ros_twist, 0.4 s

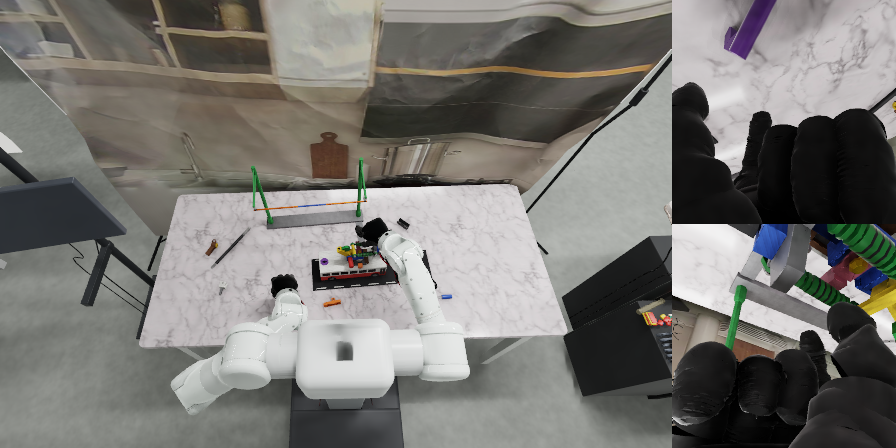R 471 -76 199, -4 52 -85, -99 -11 -3, 20, tips 5 -147 196, -6 -162 186, -12 -132 120, 20 -127 119, 24 -145 107. L 315 195 93, 10 -21 -97, 84 55 -3, 43, tips -23 130 212, -13 178 198, -15 134 118, 3 130 110, 11 131 104. Camera -185 2 1382, 52 1 -85, -2 -100 -2

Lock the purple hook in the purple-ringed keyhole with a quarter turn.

right_twist: {linear: {x: 0.000, y: 0.000, z: 0.000}, angular: {x: 0.00, y: 0.00, z: 0.00}}
right_gripper: {position: 0.023}
right_thumb: {thumb_x: 0.000, thumb_y: 0.000, thumb_z: 0.000}
right_index: {index_x: 0.000, index_y: 0.000, index_z: 0.000}
right_middle: {middle_x: 0.000, middle_y: 0.000, middle_z: 0.000}
right_ring: {ring_x: 0.000, ring_y: 0.000, ring_z: 0.000}
right_little: {little_x: 0.000, little_y: 0.000, little_z: 0.000}
left_twist: {linear: {x: -0.020, y: 0.024, z: -0.030}, angular: {x: 0.04, y: -0.02, z: 0.09}}
left_gripper: {position: 0.046}
left_thumb: {thumb_x: 0.000, thumb_y: 0.000, thumb_z: 0.000}
left_index: {index_x: 0.000, index_y: 0.000, index_z: 0.000}
left_middle: {middle_x: 0.000, middle_y: 0.000, middle_z: 0.000}
left_ring: {ring_x: 0.000, ring_y: 0.000, ring_z: 0.000}
left_little: {little_x: 0.000, little_y: 0.000, little_z: 0.000}
